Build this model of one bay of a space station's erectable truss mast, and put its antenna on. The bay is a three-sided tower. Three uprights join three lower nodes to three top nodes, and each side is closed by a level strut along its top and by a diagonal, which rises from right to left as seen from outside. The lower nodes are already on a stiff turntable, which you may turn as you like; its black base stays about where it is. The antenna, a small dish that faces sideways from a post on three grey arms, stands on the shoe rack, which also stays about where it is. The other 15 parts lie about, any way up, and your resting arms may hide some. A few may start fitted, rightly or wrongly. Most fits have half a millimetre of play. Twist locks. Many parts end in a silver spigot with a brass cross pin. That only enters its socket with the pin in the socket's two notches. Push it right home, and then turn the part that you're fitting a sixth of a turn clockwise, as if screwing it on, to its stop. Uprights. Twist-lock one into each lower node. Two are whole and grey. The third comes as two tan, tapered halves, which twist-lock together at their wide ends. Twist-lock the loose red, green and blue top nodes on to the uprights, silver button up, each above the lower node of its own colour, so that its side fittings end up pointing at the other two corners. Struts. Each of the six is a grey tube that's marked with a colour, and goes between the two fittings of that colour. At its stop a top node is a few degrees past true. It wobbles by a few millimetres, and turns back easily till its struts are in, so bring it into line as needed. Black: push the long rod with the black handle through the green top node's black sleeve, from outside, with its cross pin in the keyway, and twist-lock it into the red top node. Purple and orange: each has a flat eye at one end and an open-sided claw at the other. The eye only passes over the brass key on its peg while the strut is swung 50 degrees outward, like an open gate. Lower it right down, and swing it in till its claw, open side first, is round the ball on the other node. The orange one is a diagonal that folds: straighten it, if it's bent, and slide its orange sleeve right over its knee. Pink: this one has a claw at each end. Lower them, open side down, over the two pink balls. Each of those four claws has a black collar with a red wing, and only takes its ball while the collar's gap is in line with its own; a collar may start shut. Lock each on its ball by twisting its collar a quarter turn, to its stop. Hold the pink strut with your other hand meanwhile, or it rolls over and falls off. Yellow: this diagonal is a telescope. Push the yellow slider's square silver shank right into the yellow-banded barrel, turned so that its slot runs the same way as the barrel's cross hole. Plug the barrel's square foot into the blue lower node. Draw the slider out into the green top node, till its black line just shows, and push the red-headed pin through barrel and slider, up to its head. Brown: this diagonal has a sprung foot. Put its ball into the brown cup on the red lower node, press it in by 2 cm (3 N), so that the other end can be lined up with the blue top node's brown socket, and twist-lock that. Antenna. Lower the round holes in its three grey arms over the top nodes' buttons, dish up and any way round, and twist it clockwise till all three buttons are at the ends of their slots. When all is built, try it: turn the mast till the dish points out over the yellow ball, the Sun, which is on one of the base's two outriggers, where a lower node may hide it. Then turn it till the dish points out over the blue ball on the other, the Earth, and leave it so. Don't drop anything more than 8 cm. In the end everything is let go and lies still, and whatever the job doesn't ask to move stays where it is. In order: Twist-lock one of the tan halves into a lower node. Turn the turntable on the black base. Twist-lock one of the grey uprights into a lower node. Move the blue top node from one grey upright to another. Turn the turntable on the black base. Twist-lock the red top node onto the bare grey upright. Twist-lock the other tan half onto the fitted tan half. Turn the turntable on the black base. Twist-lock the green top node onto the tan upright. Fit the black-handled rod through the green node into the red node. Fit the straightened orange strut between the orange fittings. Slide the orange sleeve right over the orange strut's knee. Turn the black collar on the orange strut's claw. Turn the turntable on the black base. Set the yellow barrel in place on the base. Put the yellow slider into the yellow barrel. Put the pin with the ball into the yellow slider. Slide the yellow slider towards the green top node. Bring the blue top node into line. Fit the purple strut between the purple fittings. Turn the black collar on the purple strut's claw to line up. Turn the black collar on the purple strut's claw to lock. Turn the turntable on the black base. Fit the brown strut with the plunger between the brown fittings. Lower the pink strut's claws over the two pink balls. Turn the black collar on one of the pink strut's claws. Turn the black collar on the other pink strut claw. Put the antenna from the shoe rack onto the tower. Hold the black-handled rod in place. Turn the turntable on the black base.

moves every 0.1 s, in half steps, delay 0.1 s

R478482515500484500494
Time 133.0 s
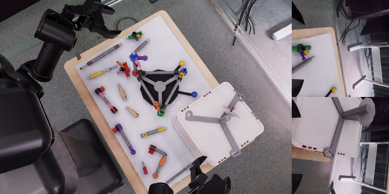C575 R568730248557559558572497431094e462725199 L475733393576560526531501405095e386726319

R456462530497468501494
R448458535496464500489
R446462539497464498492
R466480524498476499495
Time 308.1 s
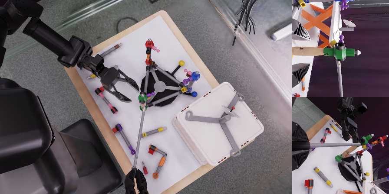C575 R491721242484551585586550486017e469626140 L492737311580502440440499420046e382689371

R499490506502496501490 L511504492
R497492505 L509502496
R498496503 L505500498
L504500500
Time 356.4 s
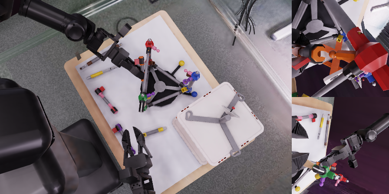C575 R487724279476524594590468531027e496665151 L501741335577535447493422438019e381674377

L511502501502510508490
L509502500502508508490
L509502500502508508490
L509502500501510507490
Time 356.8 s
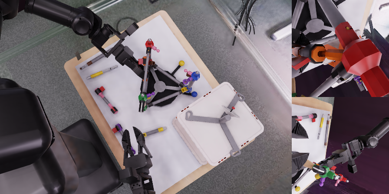C575 R487724279476524594590468531027e496665151 L503741334571540442493422438019e386673378

L509502500501510507490
L505502503501504503490
hold
L499504502
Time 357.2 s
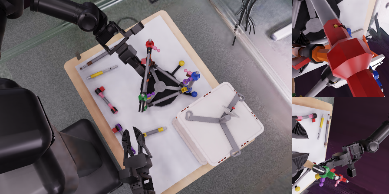C575 R487724279476524594590468531027e496665151 L505741334567543439493422438019e390673378

L497504501
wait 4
L499500506
L500496509
L499494511
L498494512
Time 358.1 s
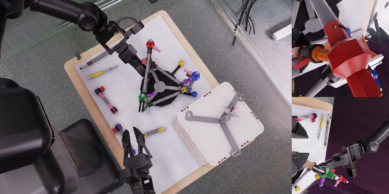C575 R487724279476524594590468531027e496665151 L505740335567542439493422438019e390673378

L500500500
L500500500
hold
hold
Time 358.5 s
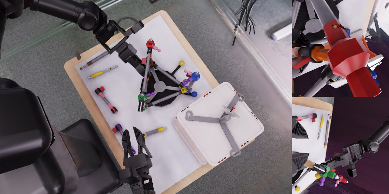C575 R487724279476524594590468531027e496665151 L505740335567543439493422438019e390673378

hold
L500500500500500500509
hold
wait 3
L500498500500500500515
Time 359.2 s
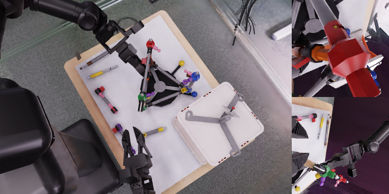C575 R487724279476524594590468531027e496665151 L505740335567543439493422438019e390673378

L500500500500500500515
L497500496500502500512
L498500495500502500505
L497500496
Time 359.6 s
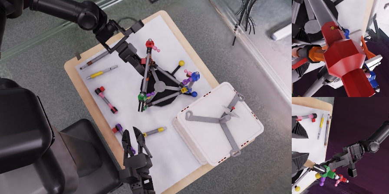C575 R487724279476524594590468531027e496665151 L505740336567543440493423437033e390672378

hold
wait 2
L487492511
L477486521
L475484528
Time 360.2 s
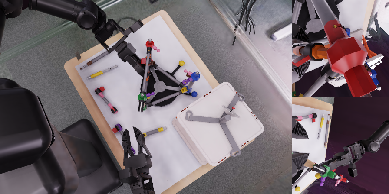C575 R487724279476524594590468531027e496665151 L503739336567543439493422437034e389672378

L486490513
L490490510
L489490512
L489490516
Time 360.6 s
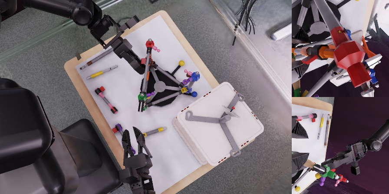C575 R487724279476524594590468531027e496665151 L500737339567543439493422437034e385670379

L491490511
L492492510
L492492510
L492492510
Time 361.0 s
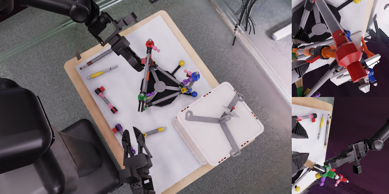C575 R487724279476524594590468531027e496665151 L498736342567543439493422437034e383669379

L494492510
L497494505
L500498504
hold
